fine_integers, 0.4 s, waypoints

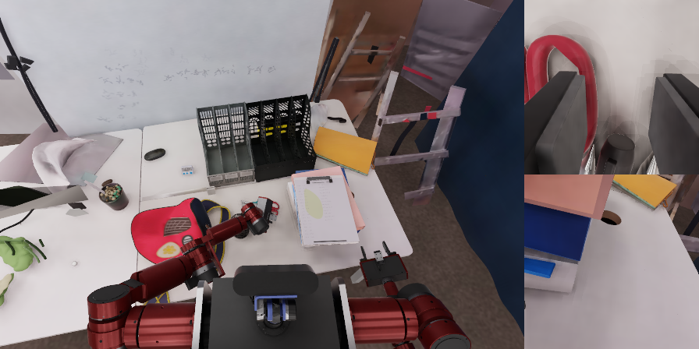R 291 -438 161, 94 0 -35, 11 -95 30, 78. L 495 -29 25, 25 -35 -90, -91 24 -35, 26. Camera -82 33 1311, 54 -2 -84, -3 -100 1
29098,-43847,16096,24118,3969,16685,7750,49476,-2859,2475,18101,-24697,6923,2568

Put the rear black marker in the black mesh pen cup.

29098,-43846,16096,24118,3969,16685,7750,49983,-1805,2312,18087,-24712,6895,2582
